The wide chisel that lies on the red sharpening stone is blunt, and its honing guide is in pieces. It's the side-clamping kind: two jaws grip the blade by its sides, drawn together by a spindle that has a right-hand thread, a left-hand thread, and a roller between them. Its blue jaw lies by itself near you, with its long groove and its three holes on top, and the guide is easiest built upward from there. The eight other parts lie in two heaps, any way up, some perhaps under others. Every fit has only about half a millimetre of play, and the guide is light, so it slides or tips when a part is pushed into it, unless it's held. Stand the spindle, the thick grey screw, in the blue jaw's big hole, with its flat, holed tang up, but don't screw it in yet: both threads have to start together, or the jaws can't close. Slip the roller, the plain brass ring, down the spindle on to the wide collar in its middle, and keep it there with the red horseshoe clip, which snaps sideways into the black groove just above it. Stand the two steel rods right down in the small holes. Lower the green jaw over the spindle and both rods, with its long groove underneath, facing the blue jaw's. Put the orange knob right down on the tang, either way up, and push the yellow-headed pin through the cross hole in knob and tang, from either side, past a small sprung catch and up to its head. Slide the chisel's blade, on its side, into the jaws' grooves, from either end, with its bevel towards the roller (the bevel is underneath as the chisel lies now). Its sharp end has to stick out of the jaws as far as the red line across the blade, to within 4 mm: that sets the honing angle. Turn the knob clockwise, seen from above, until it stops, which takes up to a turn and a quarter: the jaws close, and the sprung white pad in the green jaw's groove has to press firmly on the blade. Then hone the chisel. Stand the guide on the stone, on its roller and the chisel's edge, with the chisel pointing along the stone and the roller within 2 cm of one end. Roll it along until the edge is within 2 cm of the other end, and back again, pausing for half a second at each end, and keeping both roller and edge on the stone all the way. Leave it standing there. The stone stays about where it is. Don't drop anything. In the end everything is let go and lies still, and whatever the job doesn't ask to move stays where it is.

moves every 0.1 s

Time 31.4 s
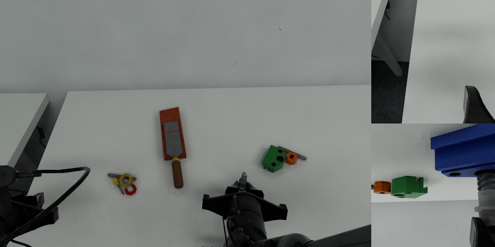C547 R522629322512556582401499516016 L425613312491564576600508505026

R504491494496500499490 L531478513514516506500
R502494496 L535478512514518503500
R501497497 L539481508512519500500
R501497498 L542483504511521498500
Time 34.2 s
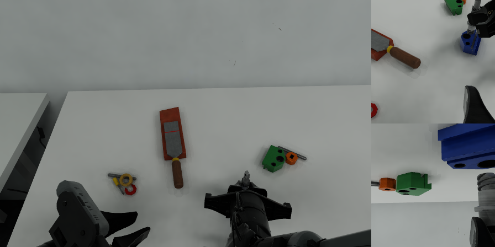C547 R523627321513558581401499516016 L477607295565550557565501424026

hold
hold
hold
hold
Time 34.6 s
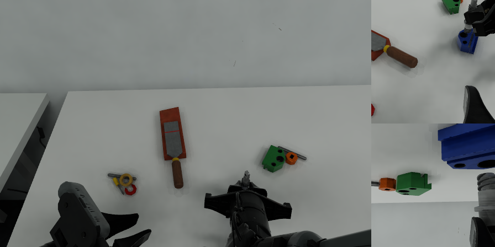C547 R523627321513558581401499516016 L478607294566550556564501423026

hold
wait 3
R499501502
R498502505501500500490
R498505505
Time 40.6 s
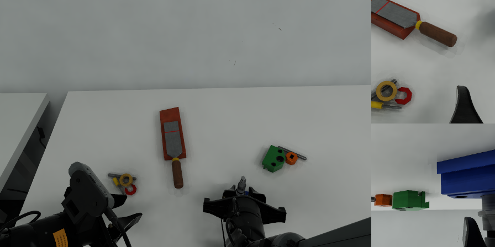C547 R522634322513558581401499516027 L469618308555561556566509426038

R495488482 L483523531499499509500
R495485476 L484522529499499508500
R499473483500502501500 L483523529499499509500
R504462491500503502500 L481525530499498510500
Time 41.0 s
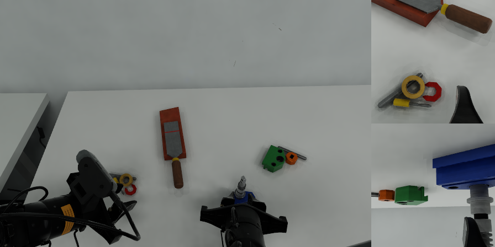C547 R521629317513558580401498517027 L464626318549567556565514425038

R506457497500504503500 L481525530499498510500
R507465500499506507500 L481526530499497510500
R508475502497508511500 L480526530499497510500
R509483502496509513500 L481525529499498510500
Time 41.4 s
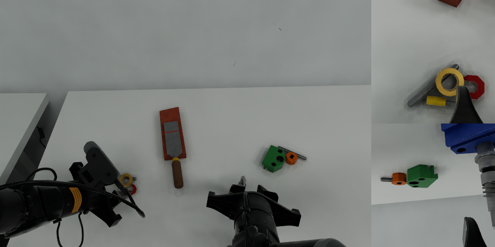C547 R524619316515560578403492524027 L459634328540573556564521426038

R510488503495510517500 L487516518499498506500
R511491503494511519500 L493508508499499503500
R512493502493512521500 L497504501
R514495501492513521500 L498502500
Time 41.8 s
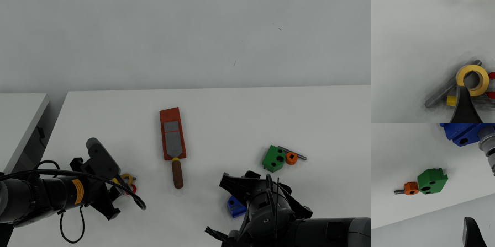C547 R529617318512568572410476537027 L456637332537574556564523426038

R515496501492513522500 L498502499
R514495501492513522500 L498502499
R513495501492513522500 L499502499
R513495501492513522500 L499502499
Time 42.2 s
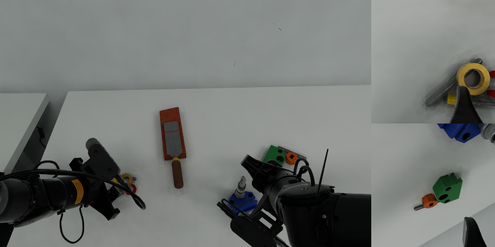C547 R534616318507576565425461554027 L456637332537575555564523427038

R513495501493513522500
R512495501493512522500
R512494501493512522500
R511493502493512522500
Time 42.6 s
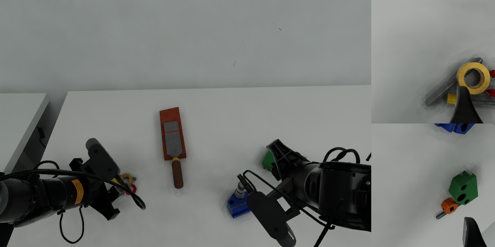C547 R541615319500582557446452569027 L456637332537575555564523427038

R511493502493512522500
R511493502493512522500
R511493502494512522500
R511492502494512522500
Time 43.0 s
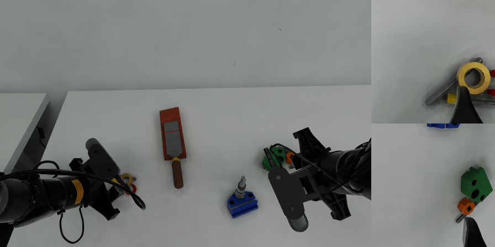C547 R546614319490586550469449580027 L456637332537575555564523427038

R510491503495512522500
R510491504495512522500
R510490505495513522500
R511490505495513522500
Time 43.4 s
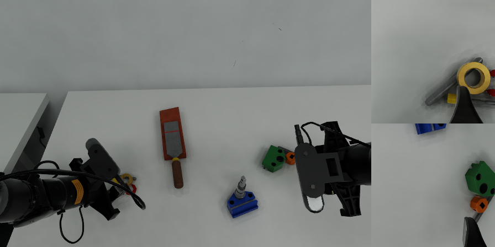C547 R551613320477586546494452588027 L456637332537575555564523427038

R512490504495513522500
R512491503495513521500
R512492503495512521500
R512491503494512521500
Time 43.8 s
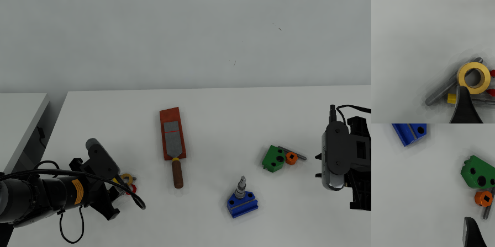C547 R556611321465583544519460590027 L456637332537575555564523427038

R512491503494512521500
R512492503494512521500
R512493504494513522500
R512493504493513522500
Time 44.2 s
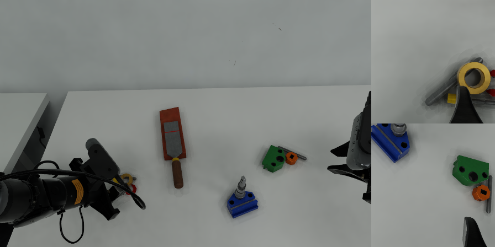C547 R562609323454576546542473587027 L456637332537575555564523427038

R511494504494512520500
R509495503494510517500
R508495503496508514500
R504496502498505510500
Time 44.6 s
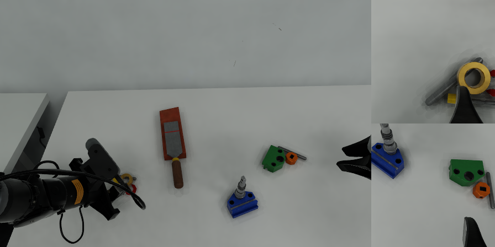C547 R566608323447571547556487582027 L456637332537575555564523427038

R504496503498504509500
R504496503498505509500
R506496503497506511500
R506495503497506511500
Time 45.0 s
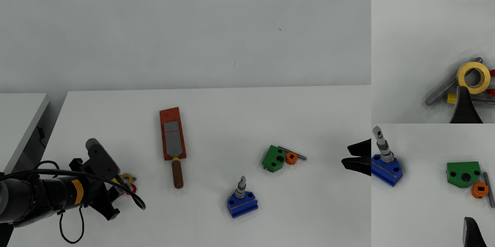C547 R568608324444567548561495579027 L456637332537575555564523427038

R503496503498504508500
R501496502499502505500
R499497502
R499497502
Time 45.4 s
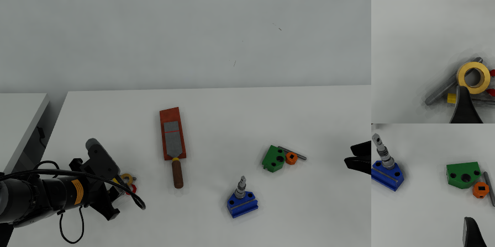C547 R568608323442566548564499577027 L456637332537575555564523427038

R499497503
R499497503
R499497503
R500497502
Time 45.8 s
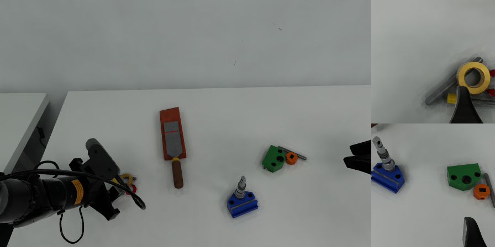C547 R568607324441565548564500577027 L456637332537575555564523427038

R500498502
hold
hold
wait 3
L504502506
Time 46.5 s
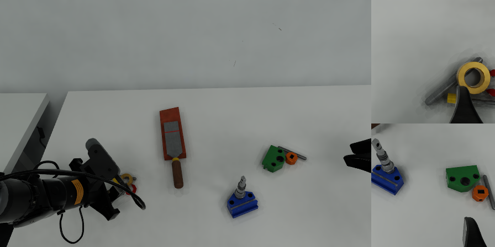C547 R568607324441565549564500577027 L456637331537575555564522427038

L506504510
L508505513501501500500
L508502515
L508500514
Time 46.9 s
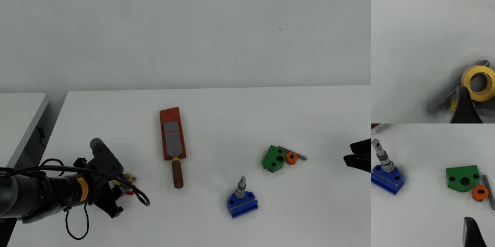C547 R568607324441565549564500577027 L457640334536575555564522427038

L507498510
L505497507
L504497505
L504496505
